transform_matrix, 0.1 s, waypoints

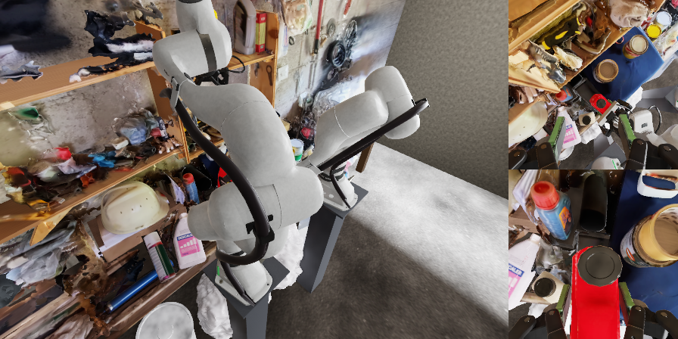R 264 94 194, 60 6 -79, 17 -98 6, 56. L 299 131 581, 37 -29 -88, -62 -79 0, 60. Camera -425 614 976, 54 -52 -66, -69 -72 0
right matrix: 0.778 0.172 0.605 0.264 0.174 -0.983 0.055 0.094 0.604 0.062 -0.794 0.194; gripper: 0.056
left matrix: 0.694 -0.617 0.372 0.299 -0.544 -0.787 -0.291 0.131 0.472 -0.001 -0.881 0.581; gripper: 0.060

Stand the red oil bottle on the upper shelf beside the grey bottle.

right matrix: 0.784 0.160 0.600 0.265 0.159 -0.986 0.055 0.094 0.601 0.052 -0.798 0.200; gripper: 0.034
left matrix: 0.692 -0.617 0.375 0.299 -0.544 -0.787 -0.292 0.131 0.476 -0.002 -0.880 0.581
